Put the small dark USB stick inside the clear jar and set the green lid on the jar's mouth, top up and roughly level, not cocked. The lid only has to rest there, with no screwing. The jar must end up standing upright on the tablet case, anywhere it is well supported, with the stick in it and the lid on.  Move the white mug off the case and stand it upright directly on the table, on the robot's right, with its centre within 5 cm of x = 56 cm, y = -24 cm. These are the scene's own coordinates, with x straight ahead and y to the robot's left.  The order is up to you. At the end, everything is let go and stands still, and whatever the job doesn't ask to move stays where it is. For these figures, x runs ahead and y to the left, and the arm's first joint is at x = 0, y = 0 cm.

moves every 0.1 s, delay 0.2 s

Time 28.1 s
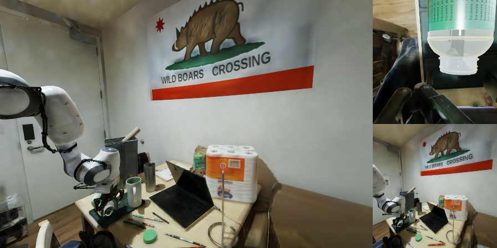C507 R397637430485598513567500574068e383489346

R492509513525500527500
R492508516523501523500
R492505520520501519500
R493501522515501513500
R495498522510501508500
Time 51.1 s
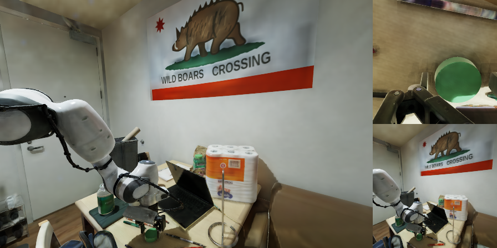C507 R456648404499600500405499531080e401502341

R503504504500500500460
R502502502500500500460
R501500500500500500460
R500500499500500500460
R499500498500500500460
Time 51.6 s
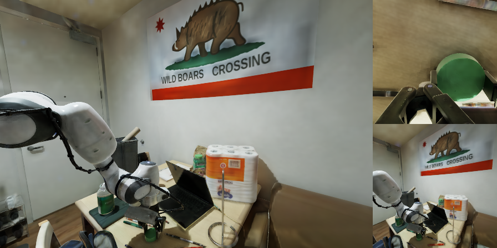C507 R457650406499600501405499532060e402504342

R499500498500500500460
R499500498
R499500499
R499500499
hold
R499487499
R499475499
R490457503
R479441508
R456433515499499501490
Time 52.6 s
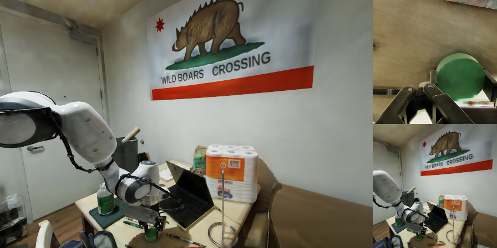C507 R458648406500600501405499532060e401503342

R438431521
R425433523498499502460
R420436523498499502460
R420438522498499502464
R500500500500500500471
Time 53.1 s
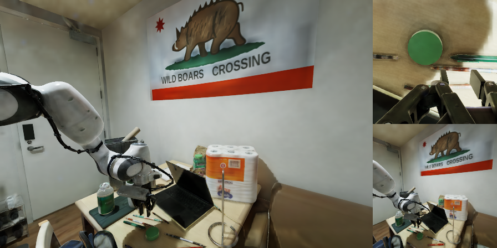C507 R445629417501600502405500531032e391492340

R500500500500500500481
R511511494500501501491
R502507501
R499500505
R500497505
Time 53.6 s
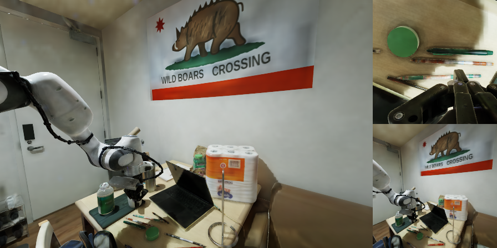C507 R437623420501600502405501532000e384487340

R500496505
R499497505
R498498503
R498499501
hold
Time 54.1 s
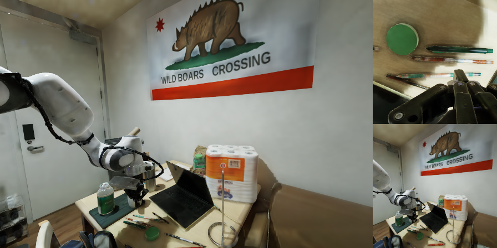C507 R437623421501600502405500531000e384487341

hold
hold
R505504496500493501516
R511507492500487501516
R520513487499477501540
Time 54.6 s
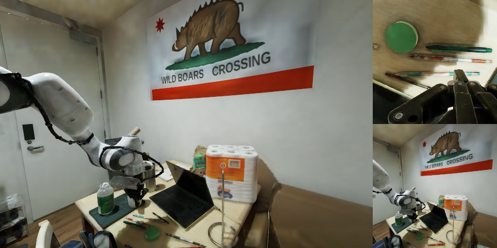C507 R437623422501600502404500529002e385488341

R528518483499469501532
R533523482499464500540
R535527482499461500540
R533530484500459500540
R531532486500458501540
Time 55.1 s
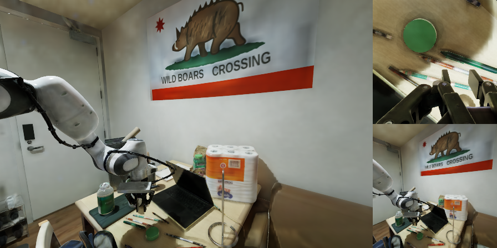C507 R444627416500600502400500496037e390490339

R528534489500459500535
R526535491500461500526
R520530495500468500516
R515524498501475500507
R510515501501485500500
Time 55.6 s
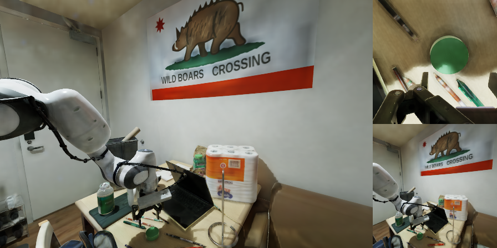C507 R455638409499600500415499448083e400498336

R506507503501492500500
R504502503501496499500
R503500502
R502500501
R502501500
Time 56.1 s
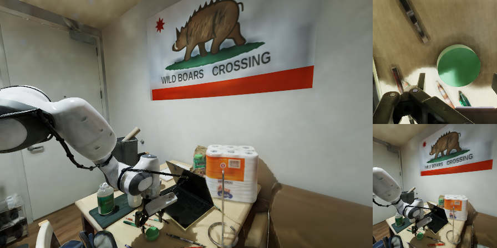C507 R457643409498600500424499435086e404503335

hold
hold
hold
hold
hold
